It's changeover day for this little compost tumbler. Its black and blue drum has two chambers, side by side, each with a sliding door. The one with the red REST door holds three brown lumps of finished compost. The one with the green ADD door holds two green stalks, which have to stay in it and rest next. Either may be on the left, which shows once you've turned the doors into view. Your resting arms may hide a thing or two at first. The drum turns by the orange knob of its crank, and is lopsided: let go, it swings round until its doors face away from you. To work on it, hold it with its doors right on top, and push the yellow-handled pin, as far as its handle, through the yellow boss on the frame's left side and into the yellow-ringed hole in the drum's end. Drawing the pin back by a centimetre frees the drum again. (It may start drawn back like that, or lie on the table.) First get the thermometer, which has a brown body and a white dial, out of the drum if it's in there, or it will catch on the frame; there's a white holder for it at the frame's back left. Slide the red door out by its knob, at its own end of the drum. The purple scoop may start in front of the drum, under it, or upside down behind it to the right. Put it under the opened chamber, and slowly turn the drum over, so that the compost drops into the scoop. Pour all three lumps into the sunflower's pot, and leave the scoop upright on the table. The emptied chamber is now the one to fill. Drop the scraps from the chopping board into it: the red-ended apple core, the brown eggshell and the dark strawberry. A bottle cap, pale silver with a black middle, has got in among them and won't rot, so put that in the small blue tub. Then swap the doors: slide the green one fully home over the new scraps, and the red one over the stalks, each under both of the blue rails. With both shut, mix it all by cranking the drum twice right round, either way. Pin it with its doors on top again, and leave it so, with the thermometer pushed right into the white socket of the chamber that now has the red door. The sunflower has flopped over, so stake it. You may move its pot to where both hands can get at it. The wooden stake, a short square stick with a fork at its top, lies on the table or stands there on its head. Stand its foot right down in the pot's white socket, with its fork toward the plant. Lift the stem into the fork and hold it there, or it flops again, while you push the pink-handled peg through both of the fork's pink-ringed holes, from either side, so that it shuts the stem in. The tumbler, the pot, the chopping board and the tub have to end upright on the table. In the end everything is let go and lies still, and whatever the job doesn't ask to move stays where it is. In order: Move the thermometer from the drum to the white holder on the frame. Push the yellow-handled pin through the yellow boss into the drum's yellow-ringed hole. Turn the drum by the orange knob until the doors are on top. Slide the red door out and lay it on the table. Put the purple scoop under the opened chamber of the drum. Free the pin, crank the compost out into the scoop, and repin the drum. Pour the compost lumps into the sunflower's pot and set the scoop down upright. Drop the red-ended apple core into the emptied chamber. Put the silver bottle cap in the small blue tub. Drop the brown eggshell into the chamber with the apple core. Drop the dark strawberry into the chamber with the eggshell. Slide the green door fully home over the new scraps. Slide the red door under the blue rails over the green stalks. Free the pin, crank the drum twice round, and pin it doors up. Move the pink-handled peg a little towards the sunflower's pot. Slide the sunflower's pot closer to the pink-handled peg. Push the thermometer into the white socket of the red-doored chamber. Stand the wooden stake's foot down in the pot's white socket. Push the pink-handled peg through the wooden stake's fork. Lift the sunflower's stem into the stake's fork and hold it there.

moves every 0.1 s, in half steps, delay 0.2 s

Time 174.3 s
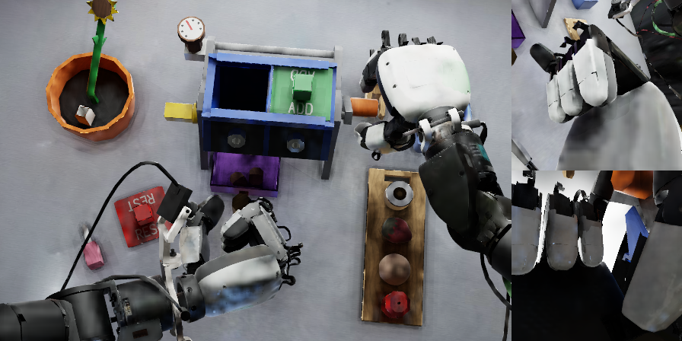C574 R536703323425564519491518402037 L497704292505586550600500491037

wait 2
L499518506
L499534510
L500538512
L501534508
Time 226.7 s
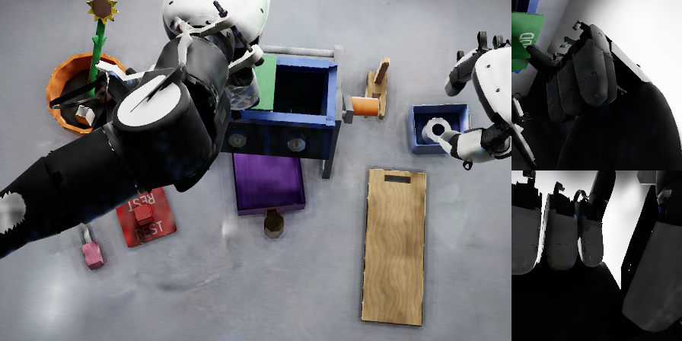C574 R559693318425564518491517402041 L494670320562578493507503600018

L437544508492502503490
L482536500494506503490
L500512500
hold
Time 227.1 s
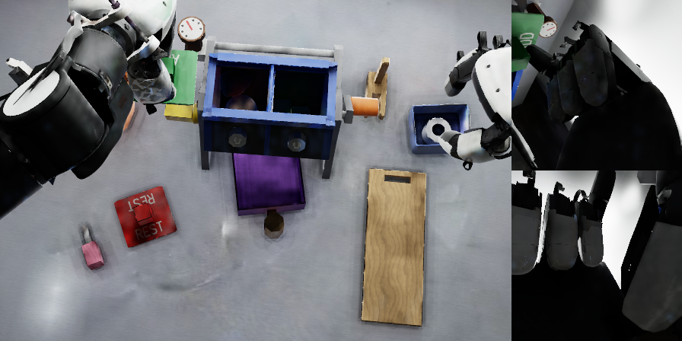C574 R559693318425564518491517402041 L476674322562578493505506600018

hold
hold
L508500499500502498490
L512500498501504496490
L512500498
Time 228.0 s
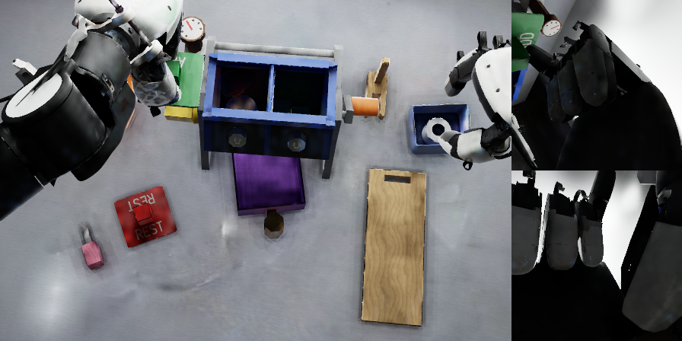C574 R559693318425564518491517402041 L478675323564577492507504600018

L528506494
L528502496
L528500496
L518500498
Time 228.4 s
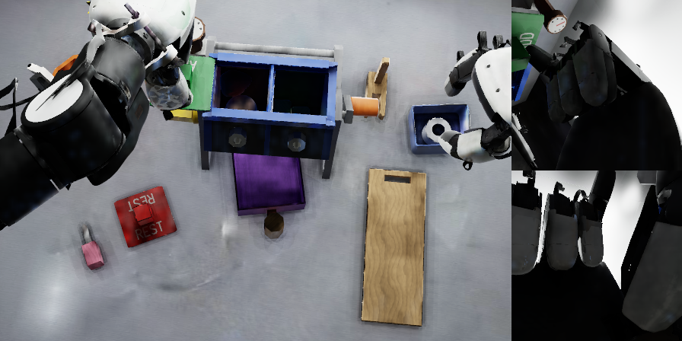C574 R559693318425564518491517402041 L482676322564577492508504600018

L510500497
hold
hold
hold
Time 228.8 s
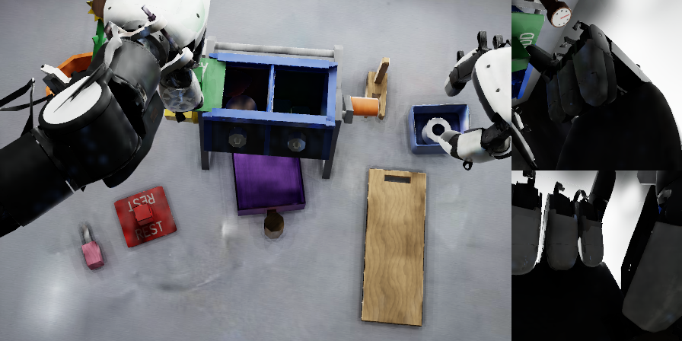C574 R559693318425564518491517402041 L484676322563577492508504600018

L514502498499498496490
L528500496501496494490
L538500495
L540500495500504502490
L542500495
L544500494
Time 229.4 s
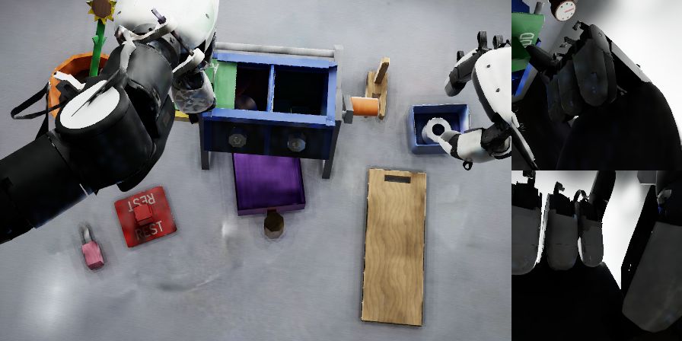C574 R559693318425564518491517402041 L488676321565576493505504600018

L544500494
L542500495
L528500496
L516500496
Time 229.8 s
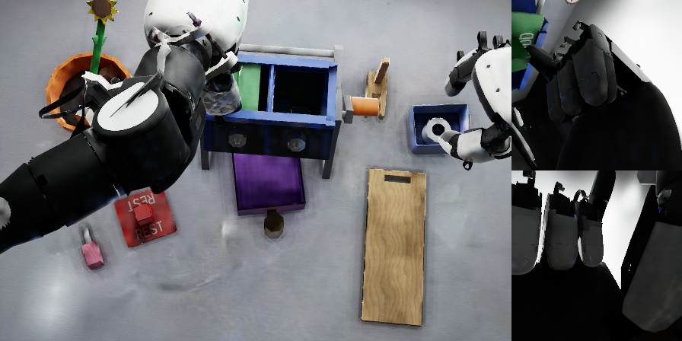C574 R559693318425564518491517402041 L494677321564576493506504600018

L506500497
L506498497
L506498499
L506500499
L506500497
L506500497
L504498499
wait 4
L502500500500500498525
L502500500500500498525
L502500500500500498518
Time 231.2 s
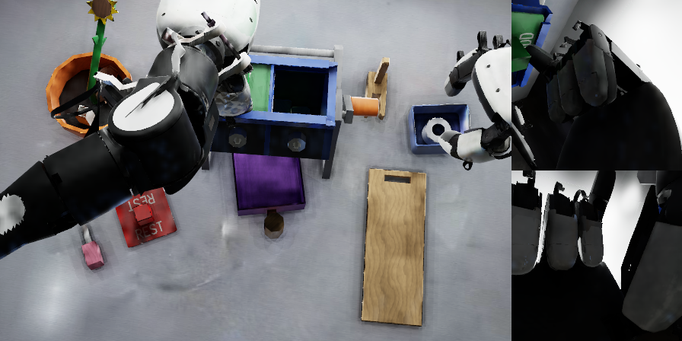C574 R559693318425564518491517402041 L496677321564576493506504600018

L492502501501498504511
L488502504501498504508
L490502503500498502506
L494500503500498500505
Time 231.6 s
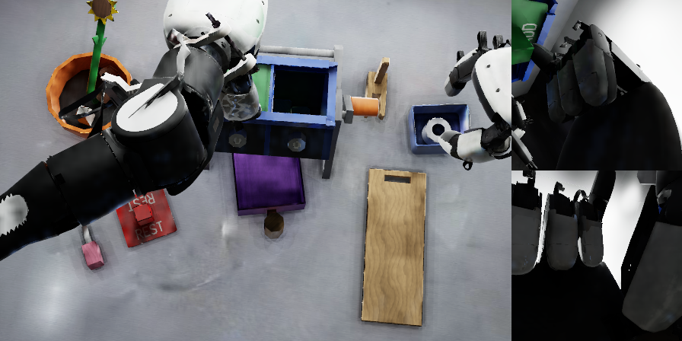C574 R559693318425564518491517402041 L498676320566575492508505600031

L496500501500500500505
L498500500500500500505
L496500501500500500505
hold
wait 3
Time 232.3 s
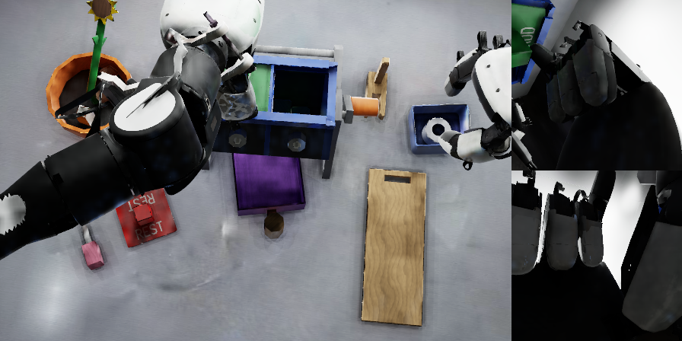C574 R559693318425564518491517402041 L497676321565575492507504600032

hold
L496496501
L490490501
L482474504
L477462509500500500500
L454450506505492495500
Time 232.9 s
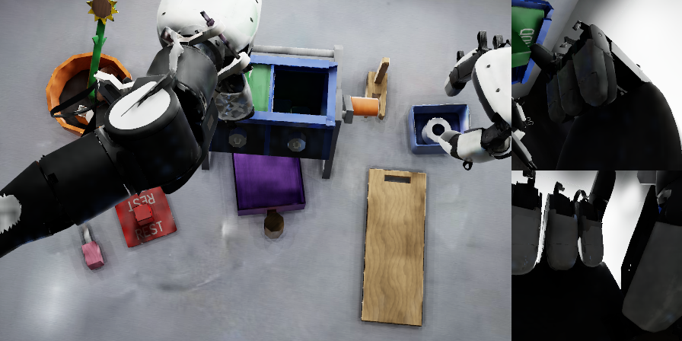C574 R559693318425564518491517402041 L496675320565576491508505600032

L434444500513484490500
L413504465507484507505
L406566431497486523505
L425588419500472512505
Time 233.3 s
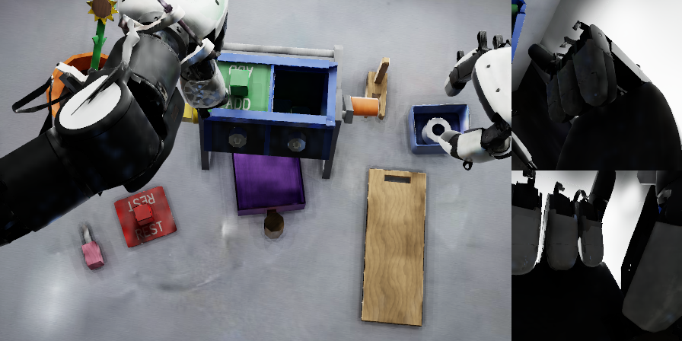C574 R559693318425564518491517402041 L488667321567575499503499600032

L441578431514456496505
L438582427511462493505
L429594420501470492505
L417598418489482505505
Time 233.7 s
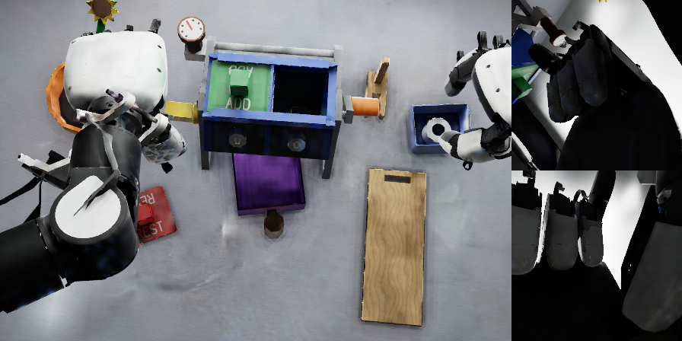C574 R559693318425564518491517402041 L475679310565573520479492597033

L405602417481492523505
L422600429486492516505
L440602437489490507505
L484586468490496503500
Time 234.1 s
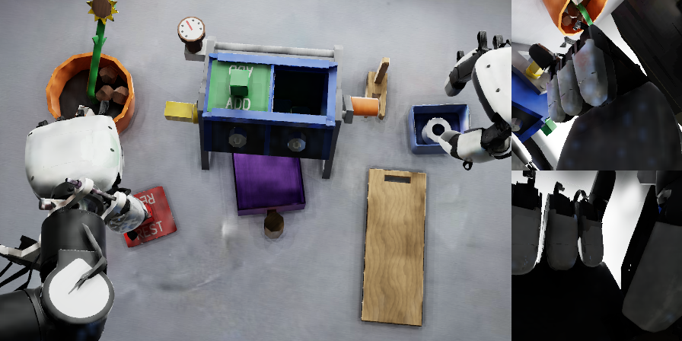C574 R559693318425564518491517402041 L461697296561575524467497594034

L526568499494502499500
L536536512
L519518504
L506506499
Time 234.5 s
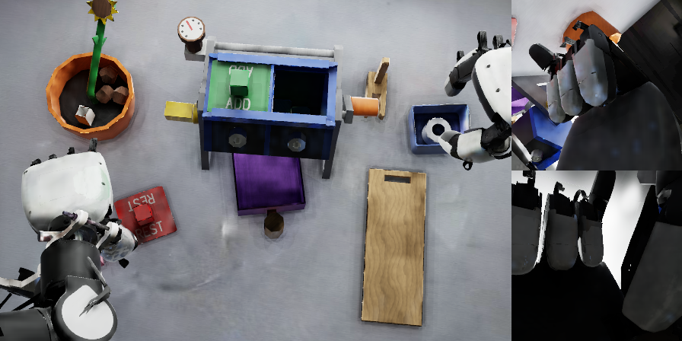C574 R559693318425564518491517402041 L458711291560577523464500593034

hold
hold
L509514505
L519528508500502502500
L525532505
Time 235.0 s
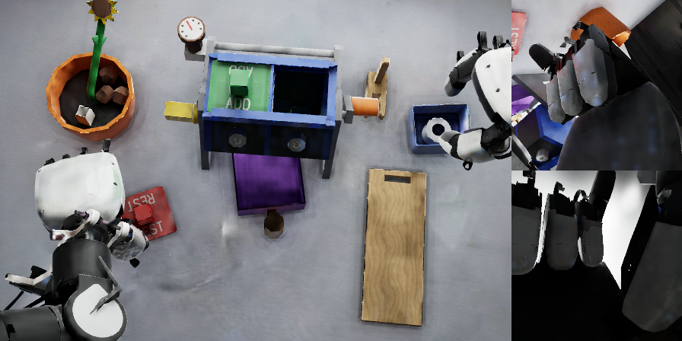C574 R559693318425564518491517402041 L460712292561576522465500594034

L524528501
L518520500
L512512502
L506506501500502500464
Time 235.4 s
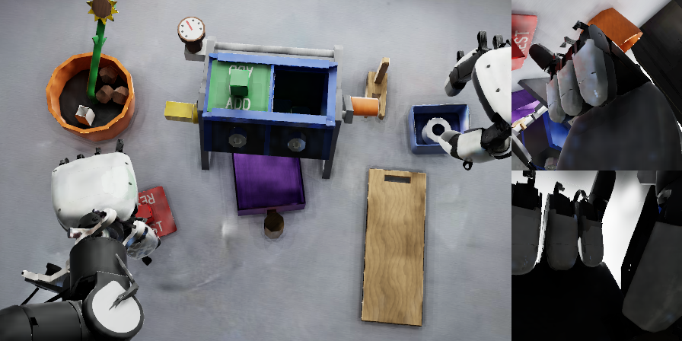C574 R559693318425564518491517402041 L464717293560577522466500594034

L502504500500502500464
L502502500500500500478
L500502500500500500486
L502502500500500500486
